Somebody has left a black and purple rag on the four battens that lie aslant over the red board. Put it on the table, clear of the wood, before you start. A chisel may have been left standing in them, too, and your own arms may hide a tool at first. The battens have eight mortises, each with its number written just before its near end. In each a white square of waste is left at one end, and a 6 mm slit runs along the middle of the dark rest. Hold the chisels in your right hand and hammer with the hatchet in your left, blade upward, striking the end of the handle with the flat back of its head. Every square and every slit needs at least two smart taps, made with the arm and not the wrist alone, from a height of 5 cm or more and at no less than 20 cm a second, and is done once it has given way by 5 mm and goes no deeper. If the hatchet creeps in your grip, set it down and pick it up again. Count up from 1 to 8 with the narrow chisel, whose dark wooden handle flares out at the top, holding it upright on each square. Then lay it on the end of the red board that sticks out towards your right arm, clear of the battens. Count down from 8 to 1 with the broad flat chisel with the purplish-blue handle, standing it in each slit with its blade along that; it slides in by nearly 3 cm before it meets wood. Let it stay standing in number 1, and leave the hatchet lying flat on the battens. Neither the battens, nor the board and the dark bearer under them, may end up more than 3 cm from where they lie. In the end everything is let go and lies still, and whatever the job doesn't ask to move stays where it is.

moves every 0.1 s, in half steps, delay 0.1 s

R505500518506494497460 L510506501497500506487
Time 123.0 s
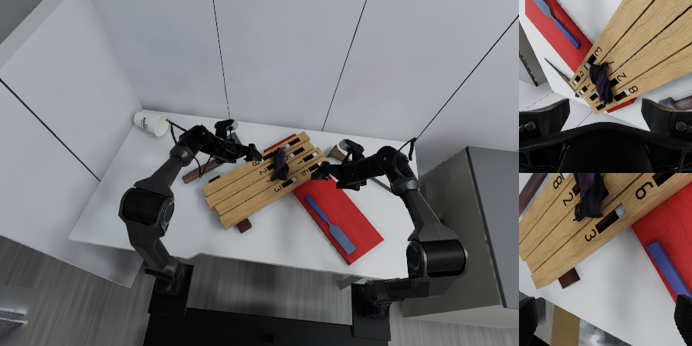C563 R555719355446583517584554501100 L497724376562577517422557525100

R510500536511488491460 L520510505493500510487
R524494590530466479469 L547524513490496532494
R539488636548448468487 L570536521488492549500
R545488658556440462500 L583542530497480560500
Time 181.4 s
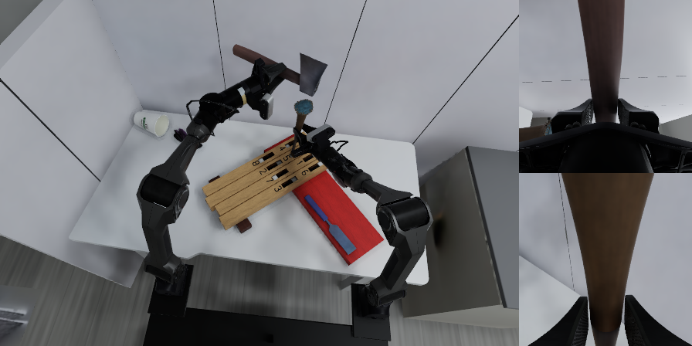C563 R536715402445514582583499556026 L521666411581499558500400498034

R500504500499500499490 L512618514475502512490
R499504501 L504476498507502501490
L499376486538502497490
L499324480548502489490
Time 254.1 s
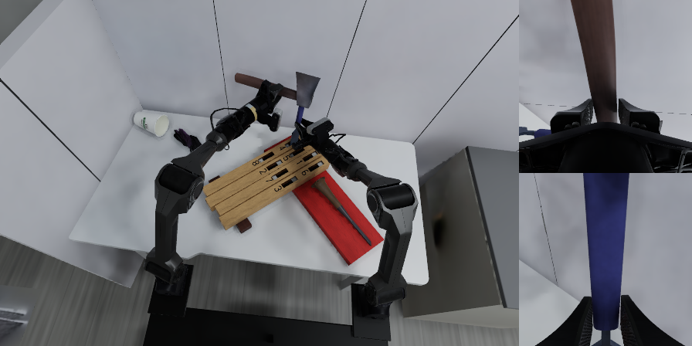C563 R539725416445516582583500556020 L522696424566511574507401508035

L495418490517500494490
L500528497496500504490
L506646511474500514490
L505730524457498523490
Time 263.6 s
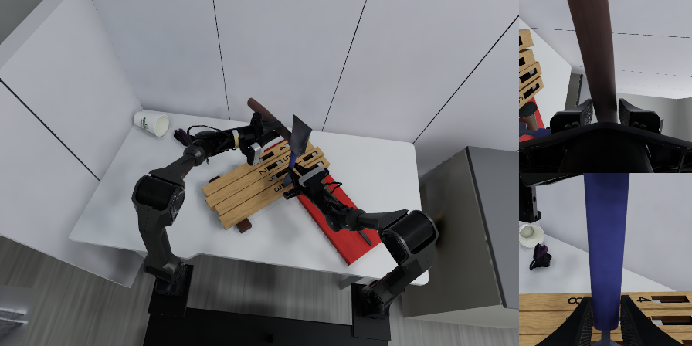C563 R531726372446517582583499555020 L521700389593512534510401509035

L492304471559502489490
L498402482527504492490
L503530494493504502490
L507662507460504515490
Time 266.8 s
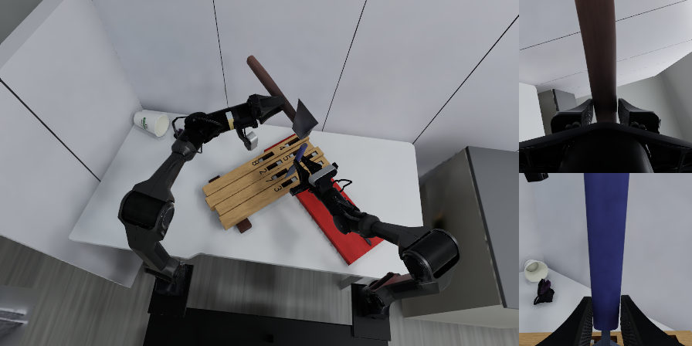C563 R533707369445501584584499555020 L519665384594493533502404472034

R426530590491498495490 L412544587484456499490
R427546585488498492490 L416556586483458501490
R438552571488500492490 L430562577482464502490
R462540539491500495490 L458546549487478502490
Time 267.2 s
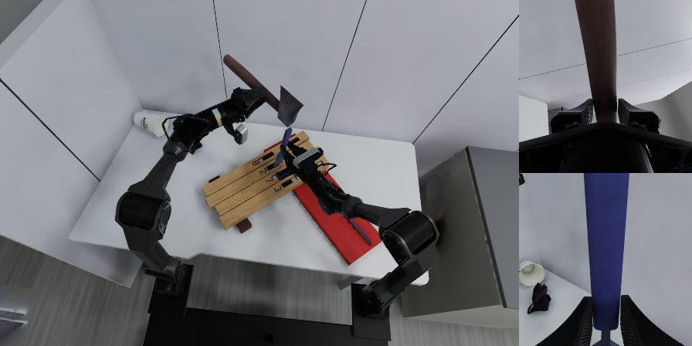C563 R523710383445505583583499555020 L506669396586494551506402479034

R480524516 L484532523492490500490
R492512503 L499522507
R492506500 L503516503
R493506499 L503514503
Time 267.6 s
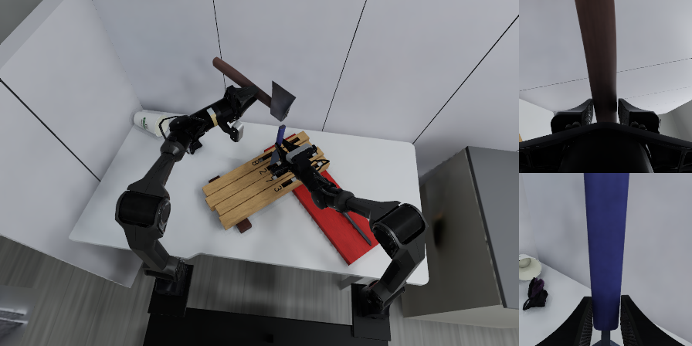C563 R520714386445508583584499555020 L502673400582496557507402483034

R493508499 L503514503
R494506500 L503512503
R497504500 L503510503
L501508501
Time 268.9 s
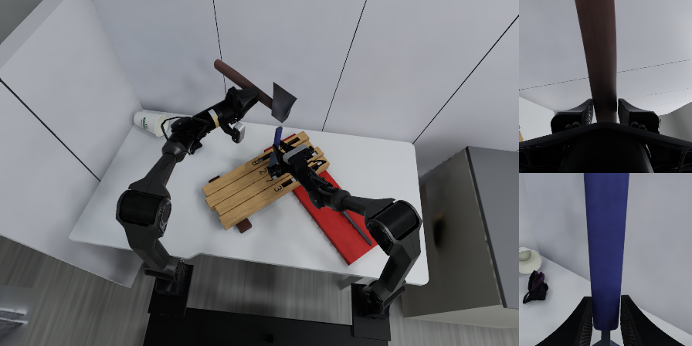C563 R519718387445512583583499555020 L503674400582497557507401485034

R499532510496500496490 L503498500498498496490
R500522508
R500512508
R502506507 L502552504486502503490
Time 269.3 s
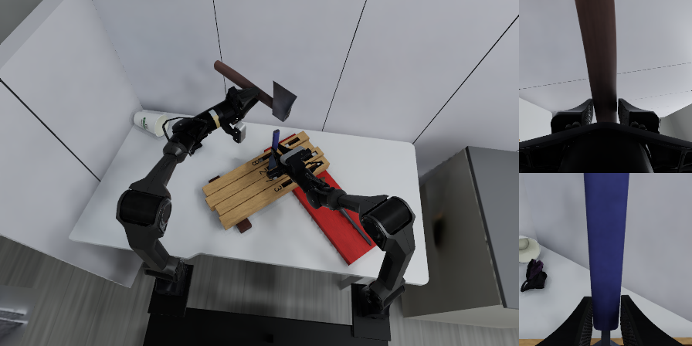C563 R518724388445516582583499556020 L503674400581496558505401486034

R503500506 L502606510472502507490
R504500504 L503668514457502509490
R503500503 L504708517448502512490
R502502504500500500490 L502590504479502505490
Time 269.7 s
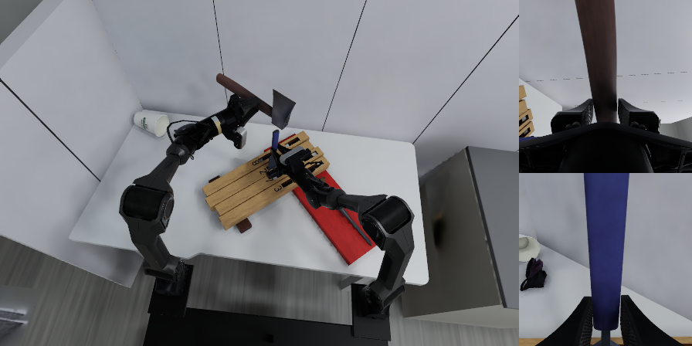C563 R517725388445516582583499556020 L504691402581507558508400501034

R502504504 L498452490511502497490
R500496503 L496364480543502501490
R503496503 L496312475554502495490
R503496503 L502402483527506495490
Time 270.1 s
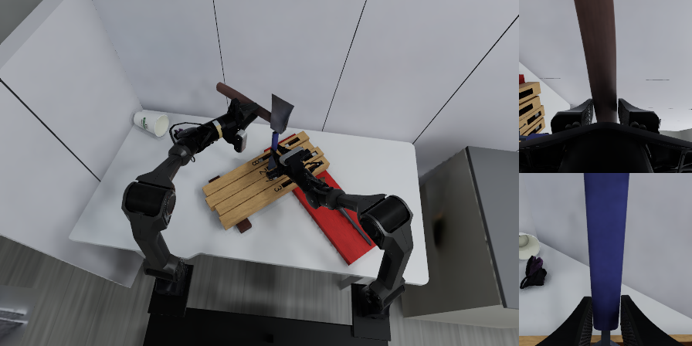C563 R517726389445516582583499556020 L503691402580508560508400502034

R503496503 L505520491496506502490
R503496503 L507646504465506509490
R503496503 L506724517445502515490
R503498503 L502606507473502508490
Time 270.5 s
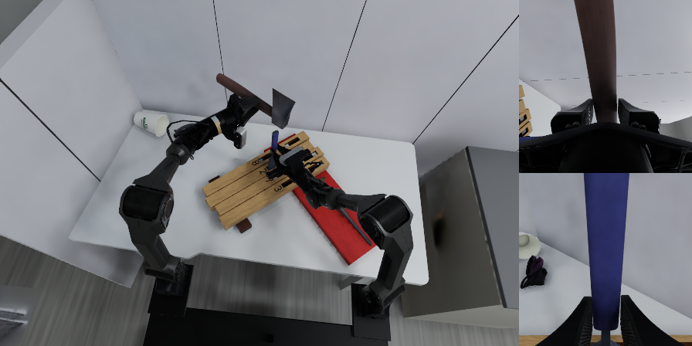C563 R517726389445516582583499556020 L504691402581507558507400501034

R503498503 L498454490511502499490
L496358478548504503490
L496304472559504497490
L502396480531506496490
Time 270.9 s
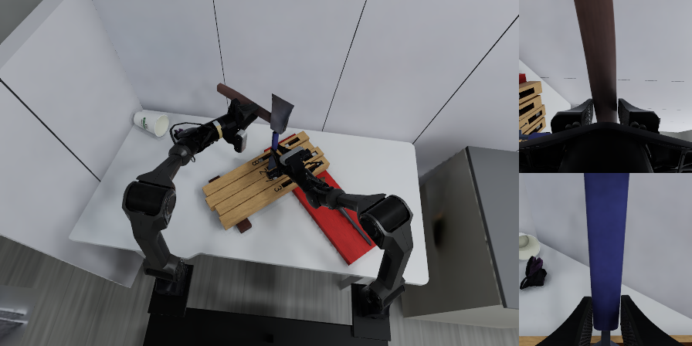C563 R517726389445516582583499556020 L503692402580508560508400503034

L504516490497506500490
L506644505464504507490
L505724518445502515490
R500496500 L502606507473502508490
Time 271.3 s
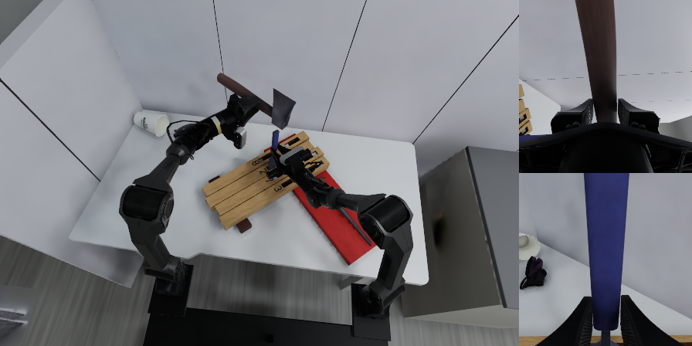C563 R518726389445516582583499556020 L504691401581506558507400501034

R500494500 L497454492511500499490
R500494500 L496388480538502505490
R500494500 L499362477544504499490
R499496499 L503388481531506496490
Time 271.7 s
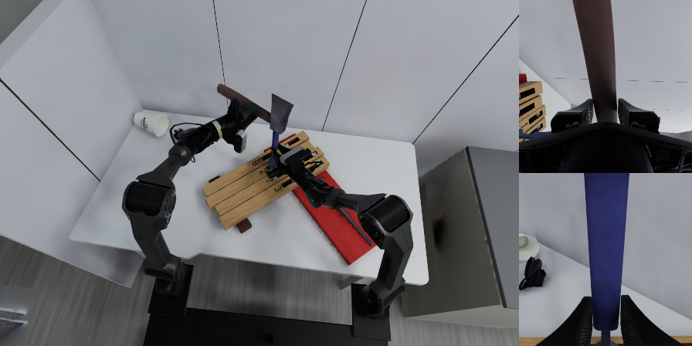C563 R518726389445516582583499556020 L503693402579509560508400504034

R497498497 L505430483520506496490
R497498497 L504468487510506498490
R497498497 L504488490506506500490
R499498499 L505488491504504501490
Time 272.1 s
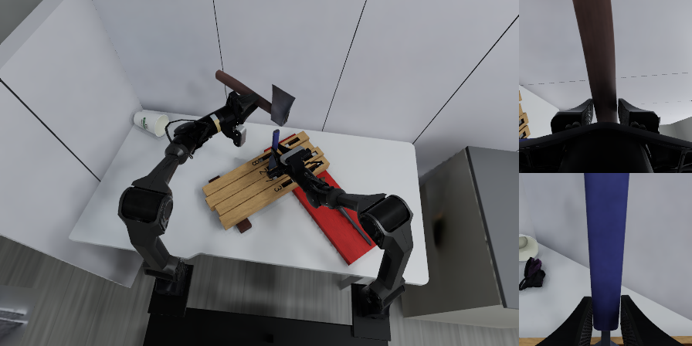C563 R518726389445516582583499556020 L503683402580502560507400495034

L504488490504504501490
L504490493
L503488494
L501488496
L500488497
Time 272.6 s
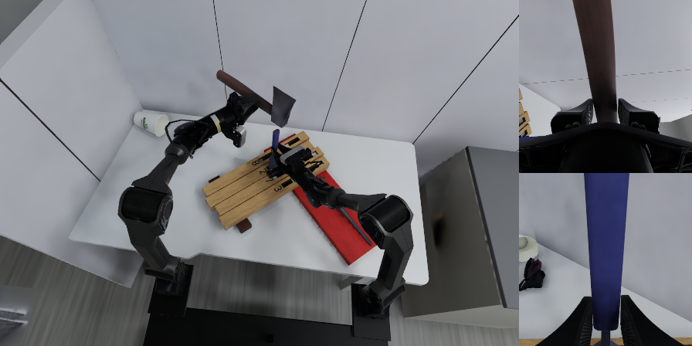C563 R518725389445515582583499556020 L503683401581502559507400494034

L499492499
L499496501
hold
hold
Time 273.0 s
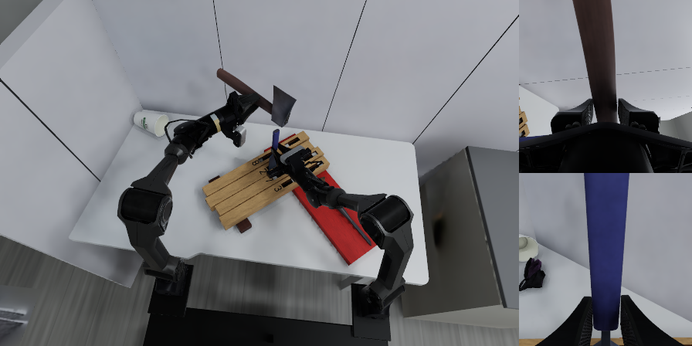C563 R518725389445516582583499556020 L503681400581501558507401492034

hold
L499504501
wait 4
R503480494503500503490 L499472499507500498490
R504462487507500504490 L497442494515500495490
R508440483510500507490 L497416492521500495490
R510430477512500508490 L495400487527500495490
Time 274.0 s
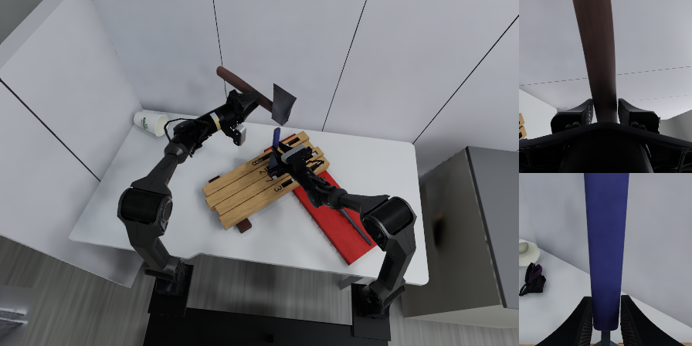C563 R518721389445513583583499555020 L504678400581499558506401489034

R509430476512498508490 L495424490521500495490
R509438476510498507490 L495458493511500497490
R528464487509498502490 L523488507501500499490
R550488499507498498490 L548502519496500499490
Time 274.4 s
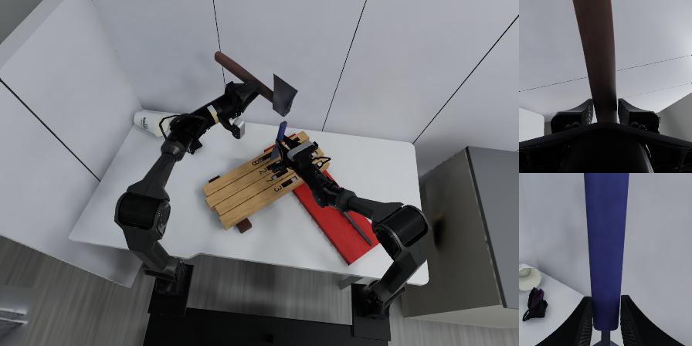C563 R521708386445504584584499555020 L504666399582490557503402479034

R584504512504498496490 L589506533493500496490
R610508522504500496490 L617510541488500495490
R619518530503498494490 L628526547484498496490
R615532534498496493490 L628540547483496498490
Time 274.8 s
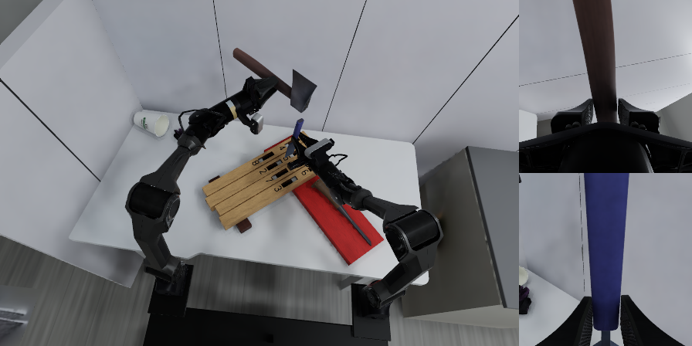C563 R536708390446503584584496554020 L519666403583490555500402481034

R589542530494496495490 L602546539482496499490
R563552525490494496490 L578546533485494502490
R530538517493496499490 L541526521490494502490
R507520507496496502490 L513504509
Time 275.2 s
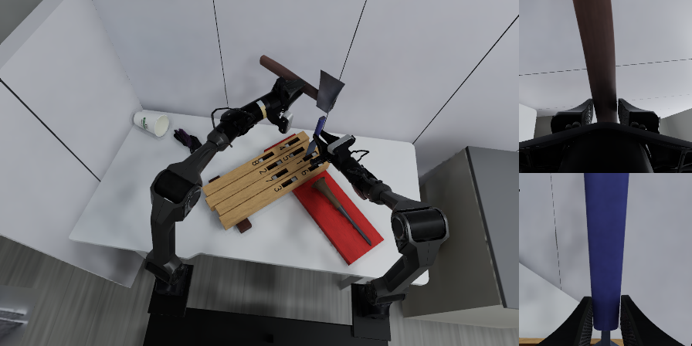C563 R552713395446508584584494554020 L536676409582496556501400491034

R499508501 L500486503
R496504502 L497476497
R497504500 L498476496507500498490
R497506500 L498478496
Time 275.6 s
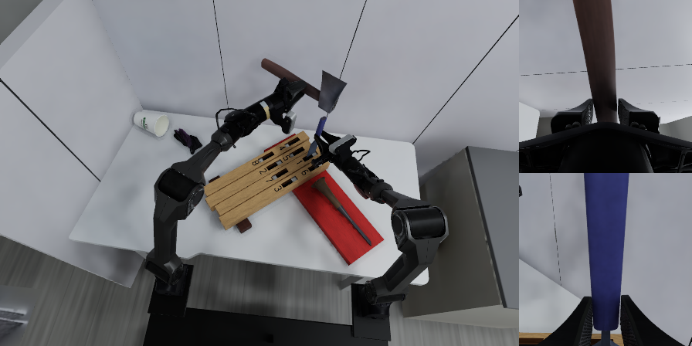C563 R552714395446508584583494555020 L537678410581498558501400494034

R497506500 L498482496
R500506500 L498484496
L500488494
L500492497
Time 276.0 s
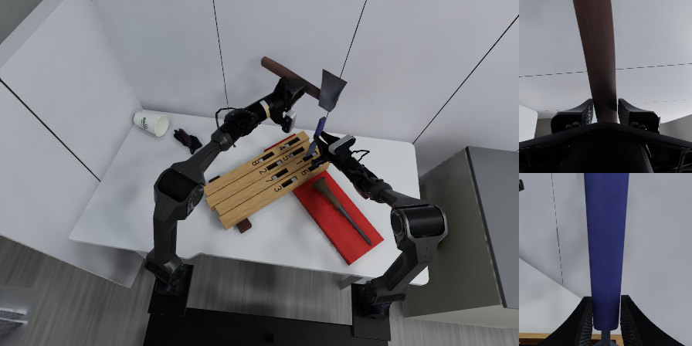C563 R552714395445508583583495555020 L537676410581496558501400492034

L500496497
hold
hold
hold
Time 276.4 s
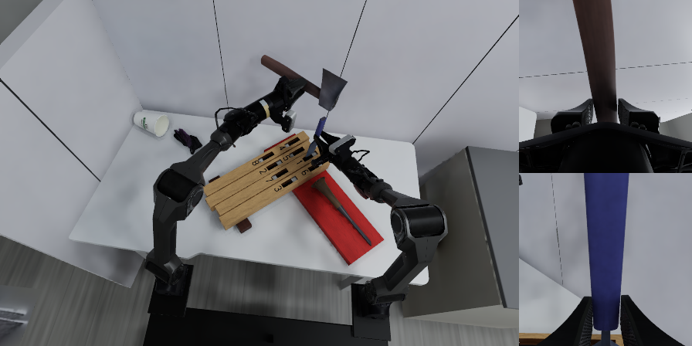C563 R552714395445508583583495555020 L537675410581496558501400491034

hold
R499514504497500500490
R499526507496500499490
R499534513493500499490 L500502500
R501536514491500498490 L499502501
R501532514493500499490
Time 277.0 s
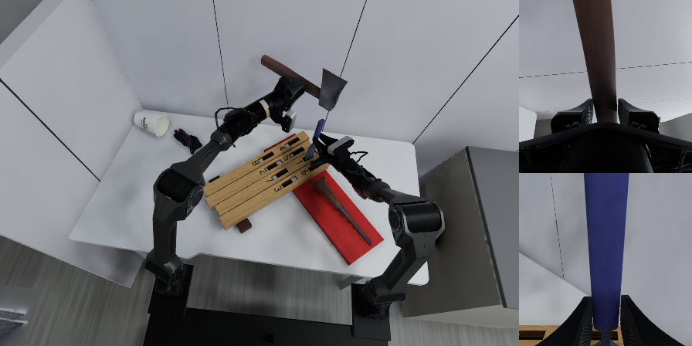C563 R552719396445511583583497556020 L537675410581496558501400491034

R499530513493500499490 L499502501497502500490
R499524510
R499518507
R499508504 L502550507490500505490
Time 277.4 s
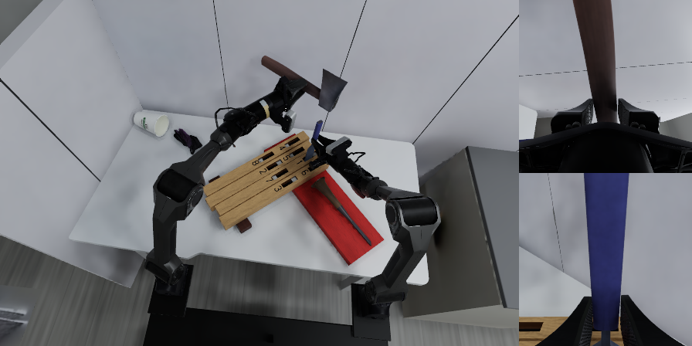C563 R552724398445514582583499556020 L537676410582496557501400492034

R500500503 L503600511481500512490
L506662517470500518490
L509710522460498523490
R500502503 L503614514479498514490
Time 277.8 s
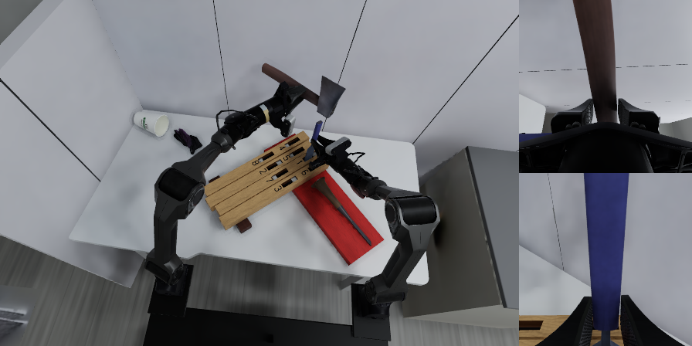C563 R552725398444514582583499556020 L538687410582504556505400499034

R500506503 L496492502501498501490
L491382492524498489490
L491330483536498484490
L495416490518500492490
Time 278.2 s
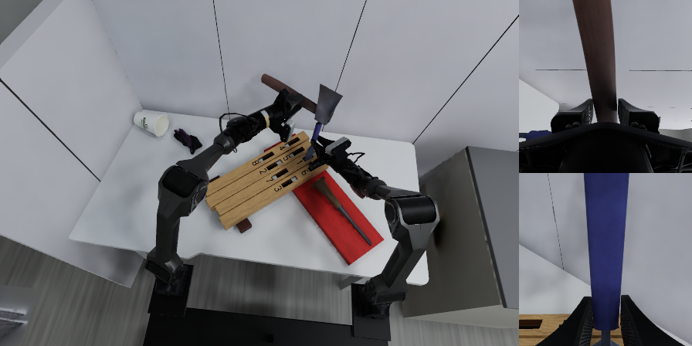C563 R552725398445514582583499556020 L537690411582506557506400502034

L500528500494500503490
L508650512471500517490
L510734525456498527490
R500502503499500499490 L504636517474496517490
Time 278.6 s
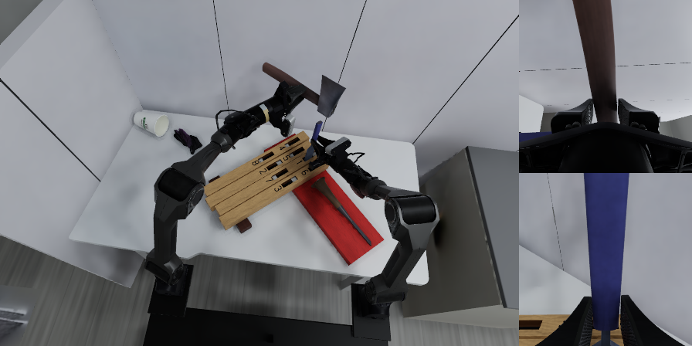C563 R552725398445514582583499556020 L538686409583503556504400499034

R500504503 L494498503500496503490
L490378491527498492490
L491322483540498485490
L497408489519500491490
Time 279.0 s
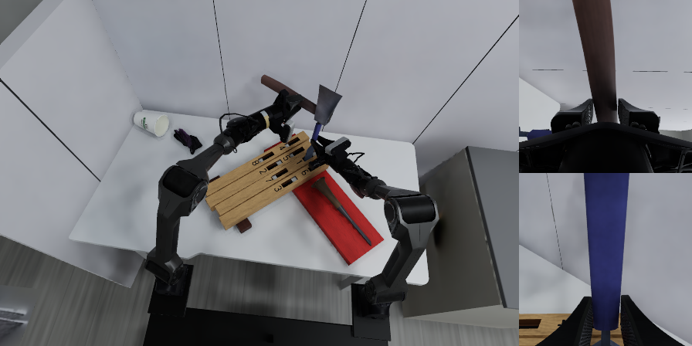C563 R552726399445514582583499556020 L537691411582507557507400503034

L501524499494500503490
L509648511471500517490
L511736524456498527490
L505636515475498518490
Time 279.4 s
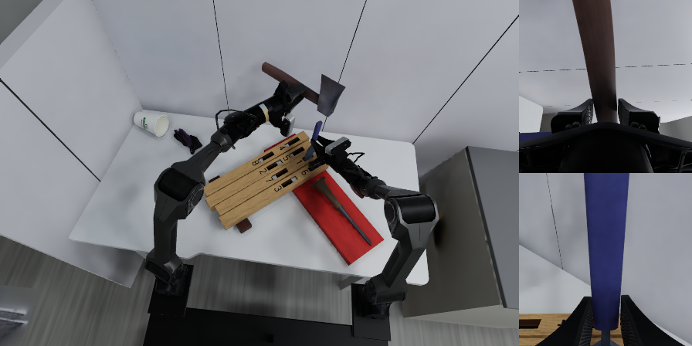C563 R552726399445515582583499556020 L537686410583503556504400499034

L497500500500498503490
L494402492521498495490
L497374486529500492490
L498400487521500492490
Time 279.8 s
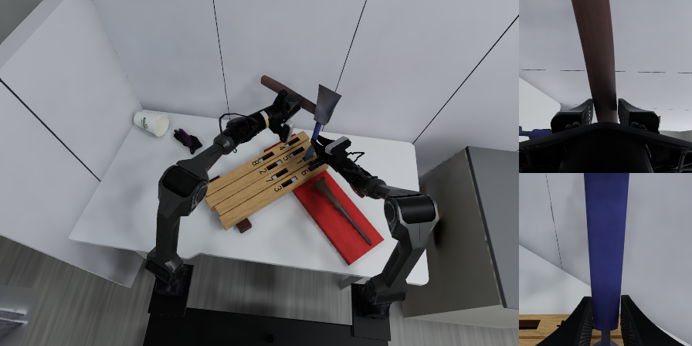C563 R552726399445515582583499556020 L537692411581508557507400504034

L501446490513500495490
L504488496
L506512500
L506518500
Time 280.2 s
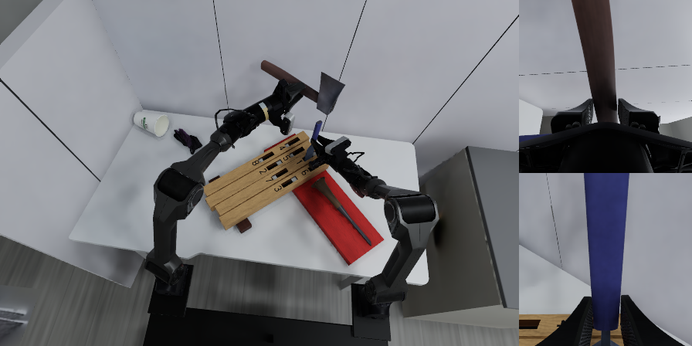C563 R552726399445515582583499556020 L536680410582499558503400495034

L506518500
L506516500
L504514501
L501510501
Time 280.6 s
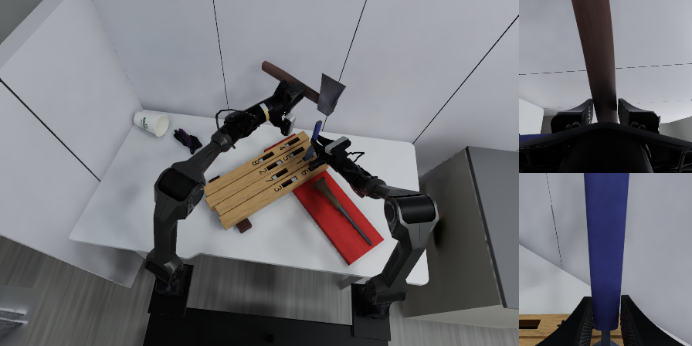C563 R552726399445515582583499556020 L537681410582500557503400495034

L499504501
hold
hold
hold
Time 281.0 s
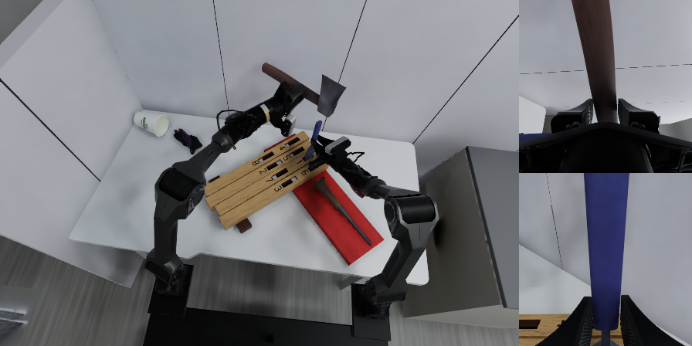C563 R552726399445515582583499556020 L537682410582501557504400496034

hold
R501500499500500500537 L499474499503500497490
R501500499500500500537 L499452499508500494490
R501500499500500500529 L491456498497494489490
R501502496499500499510 L484464496484486485490
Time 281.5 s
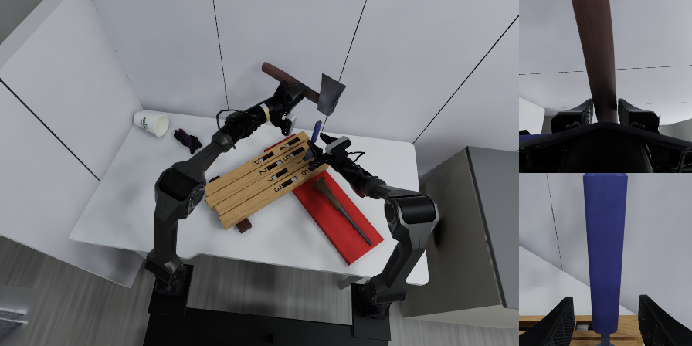C563 R552725399445514582583499556051 L537681410581500558503400496034

R519500474496504499500 L466518493451470482490
R535498450493508499500 L449570488426458481490
R546500423491510498500 L432614476407450483490
R551500406489510498500 L424638468402446486490
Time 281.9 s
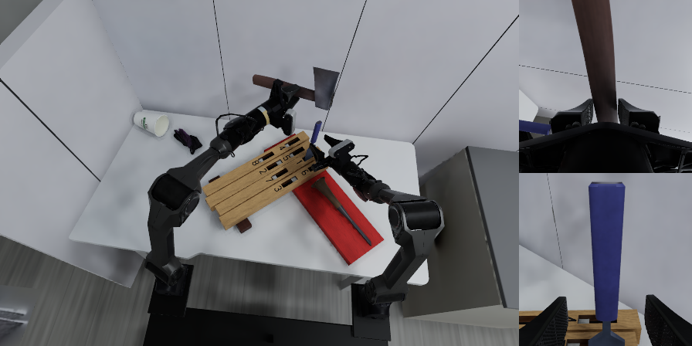C563 R555723393446515583584499554056 L531684408570510571492403522034

R513514382484496496500 L421644447400446490490
R473526364480482495500 L423636430402448492490
R443540355477470495500 L433630404403454493490
R428544350476464494500 L445626388405460497490
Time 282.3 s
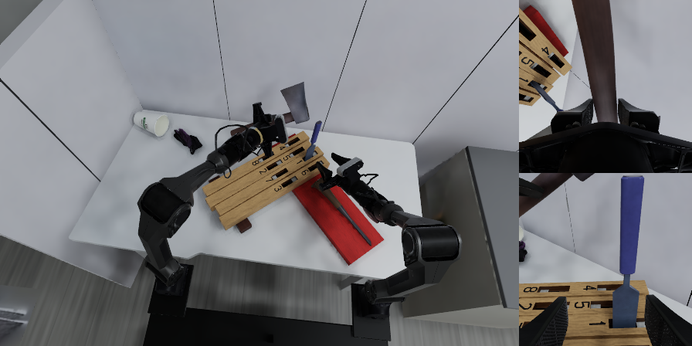C563 R556723374444521580582502557056 L516710398545553572470433568034

R444538386481470494500 L458628374407466501490
R464530424486480495500 L464632367407470507490
R484520464490490496500 L472622382420478511490
R494516483494496497500 L474612398430484514490
